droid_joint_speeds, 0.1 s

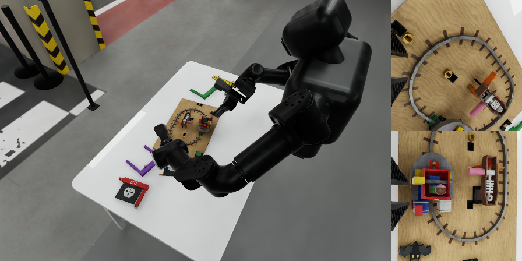R joints -13 -29 33 -118 -96 56 -77, 389 -77 137, 48 11 -87, 17 -98 -3, 19. L joints -52 52 -78 -79 71 33 -24, 473 162 81, 20 -65 -73, -62 -66 42, 22. Camera 49 745 1082, 31 -55 -78, -87 -50 0

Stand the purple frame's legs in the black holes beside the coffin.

[0.01, 0.00, 0.00, 0.00, 0.00, 0.00, 0.00, 0.81, 0.02, 0.03, 0.15, -0.19, 0.35, 0.26, 0.93, 0.78]
